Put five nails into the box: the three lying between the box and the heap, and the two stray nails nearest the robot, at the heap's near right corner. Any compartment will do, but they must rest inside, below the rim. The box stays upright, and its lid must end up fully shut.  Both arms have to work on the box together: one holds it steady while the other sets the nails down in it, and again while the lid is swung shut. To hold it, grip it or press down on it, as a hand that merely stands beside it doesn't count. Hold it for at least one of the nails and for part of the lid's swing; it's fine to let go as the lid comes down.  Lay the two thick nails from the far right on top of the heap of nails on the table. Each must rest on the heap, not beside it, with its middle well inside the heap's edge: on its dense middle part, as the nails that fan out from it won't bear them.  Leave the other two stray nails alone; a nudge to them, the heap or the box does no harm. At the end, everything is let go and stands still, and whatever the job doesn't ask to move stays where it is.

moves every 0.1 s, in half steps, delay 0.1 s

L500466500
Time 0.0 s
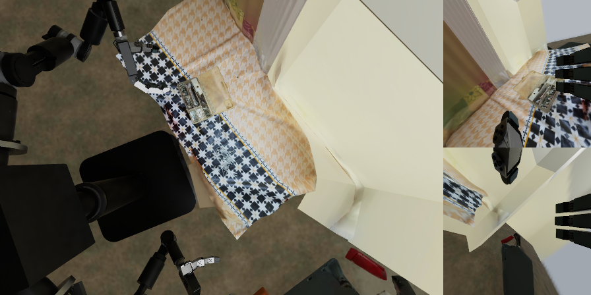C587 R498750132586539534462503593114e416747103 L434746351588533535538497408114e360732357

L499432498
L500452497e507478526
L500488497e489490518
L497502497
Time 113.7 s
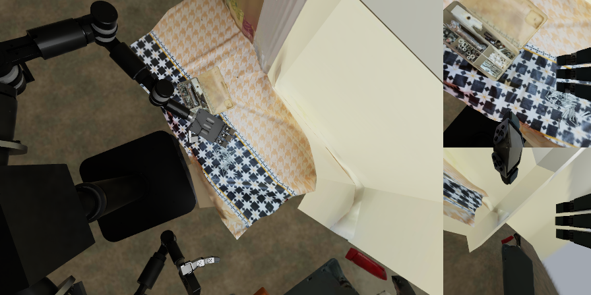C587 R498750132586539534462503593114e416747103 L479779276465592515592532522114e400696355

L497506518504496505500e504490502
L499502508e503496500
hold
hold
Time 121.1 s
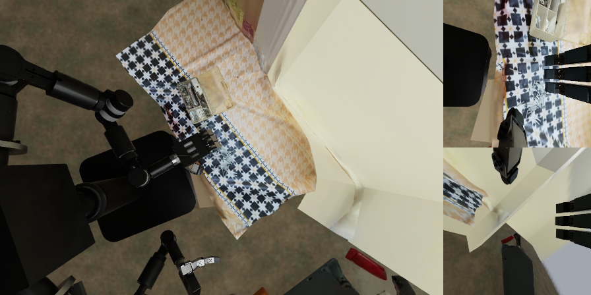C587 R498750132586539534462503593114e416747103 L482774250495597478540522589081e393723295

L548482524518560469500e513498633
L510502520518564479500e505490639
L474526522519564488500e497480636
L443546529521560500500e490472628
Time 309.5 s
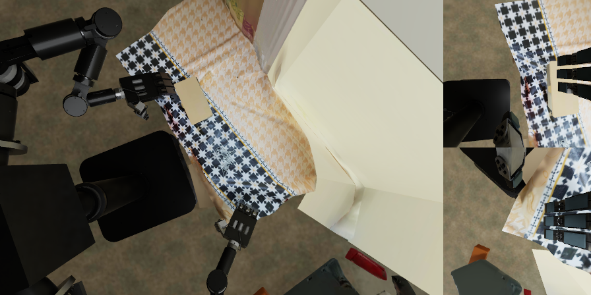C587 R507780176475586456413460471081e496670088 L424758306469592478543534583114e405687355

R483512505499494511500e491526484
R487504509502492509500e491526484
R493496517509494508500e491524484
R503490521512494505500e490522485
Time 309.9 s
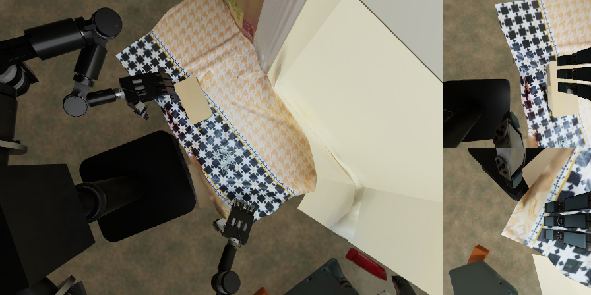C587 R505782178472585455418455466081e494676085 L424758306469592478543534583114e405687355

R511484522511494501500e490520485
R517478525514498501500e490518485
R522476526516500500500e491516487
R526476520514500495500e491514487
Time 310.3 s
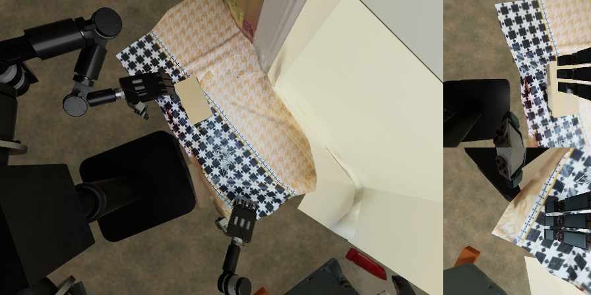C587 R509777183475589463419460458081e492680082 L424758306469592478543534583114e405687355

R526478514512502495500e492512488
R522484510507502496500e495508491
R515490505505500496500e497504497
R506498500e499502498
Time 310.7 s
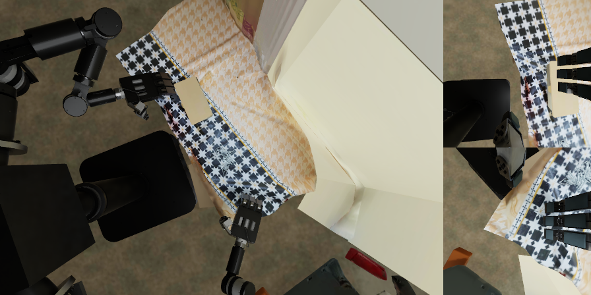C587 R513773186477592469418465456081e491681081 L424758306469592478543534583114e405687355

hold
hold
hold
hold
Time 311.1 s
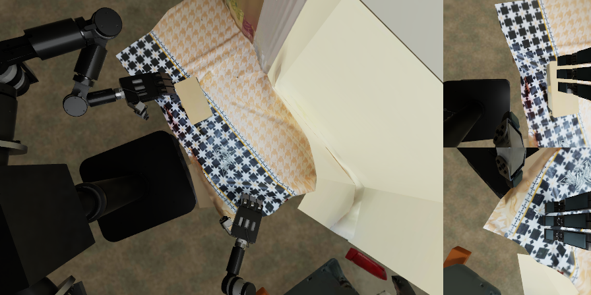C587 R513774186478593469417466456081e491682080 L424758306469592478543534583114e405687355

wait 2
R498500501e500502500
R491502505501498502500e498506501
R481508512504496502500e498512504
R473510518506492500500e497518505
R465510523508492503500e498518507
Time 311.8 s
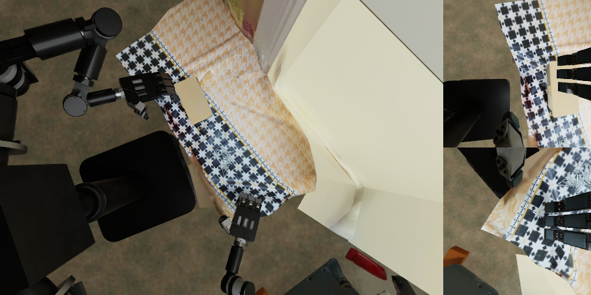C587 R511774187479593470418466453081e491684081 L424758306469592478543534583114e405687355

R466510525510492499500e495524507
R464510529513494502500e495528507
R468508531515498502500e492530507
R477506531516500497500e490534506
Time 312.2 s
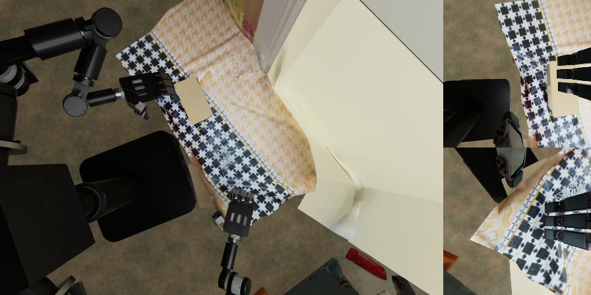C587 R504777193481595477421471446081e489689082 L424758306469592478543534583114e405687355

R484506530516504497500e488536505
R497506524514508495500e487536503
R506510516514512495500e483536502
R516512510513516494500e483536502
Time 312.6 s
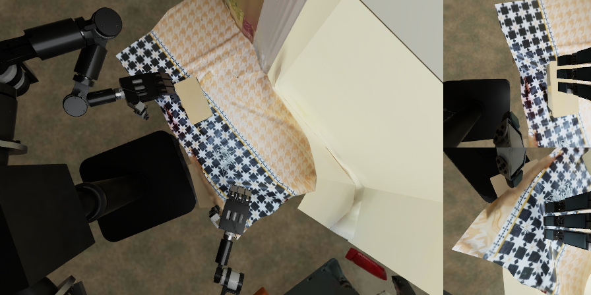C587 R503778198486598488418482446081e487697083 L424758306469592478543534583114e405687355

R524516500508520493500e482534500
R532518491505522493500e482532497
R534522484505522493500e482530497
R533524477500522494500e482526497
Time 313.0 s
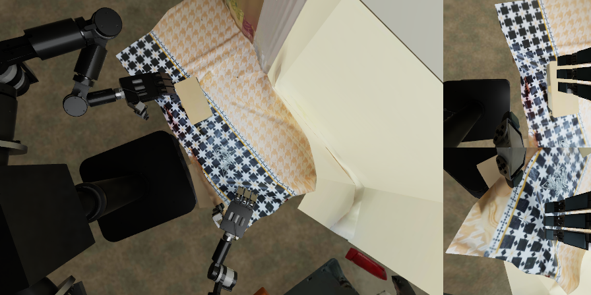C587 R510781197492600496410491458081e483703083 L424758306469592478543534583114e405687355

R530524474498520494500e483522496
R526522475499518496500e487518498
R517516480497514497500e490512498
R508510488499506498500e494506500
